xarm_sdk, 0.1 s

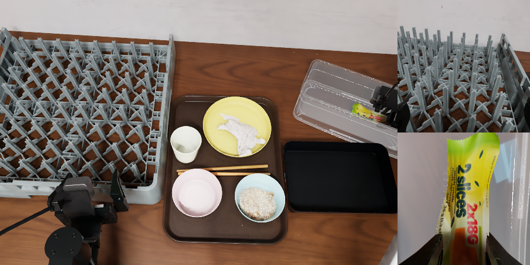R 502 -424 37, 24 26 -93, 92 -37 14, 31. L 241 278 176, 98 12 -15, 13 -99 7, 91. Camera 15 54 846, 46 2 -89, 7 -100 1
right.set_servo_cartesian([501.6, -424.2, 37.4, 171.8, -19.5, 70.8])
right.set_gripper_position(294)
left.set_servo_cartesian([240.8, 277.5, 176.4, 154.4, -80.3, 33.0])
left.set_gripper_position(850)

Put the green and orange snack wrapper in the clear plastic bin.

right.set_servo_cartesian([506.9, -430.0, 43.1, 170.0, -19.6, 71.4])
right.set_gripper_position(0)
left.set_servo_cartesian([240.8, 277.5, 176.7, 154.4, -80.3, 32.9])
